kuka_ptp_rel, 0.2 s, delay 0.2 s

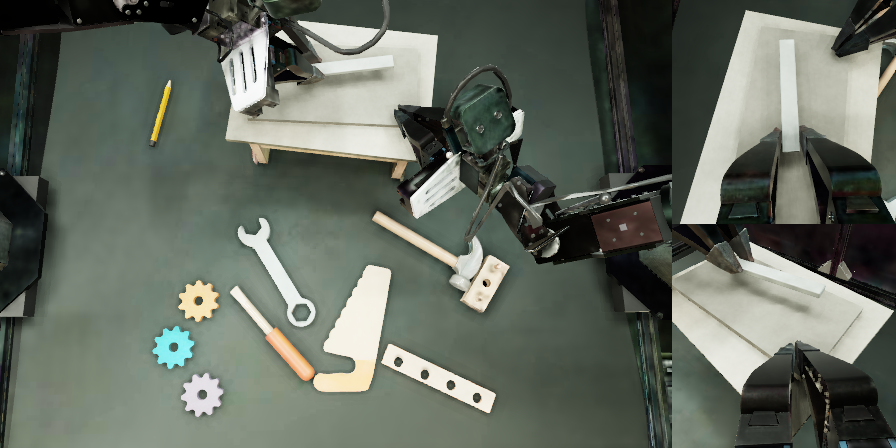R joints 7 -1 50 81 -55 -44, 128 -92 155, 73 58 -36, 62 -78 1, 0. L joints 26 4 21 -30 27 41, 175 9 177, 8 -68 -73, -99 -12 1, 14. Camera -113 -10 711, 20 -1 -98, -1 -100 1

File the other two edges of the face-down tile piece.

R: PTP_REL {A1 0.00, A2 0.07, A3 0.02, A4 -0.06, A5 -0.02, A6 0.11}
L: PTP_REL {A1 -1.99, A2 0.92, A3 -4.01, A4 9.64, A5 2.65, A6 -18.46}
L: GRIP(0.0)
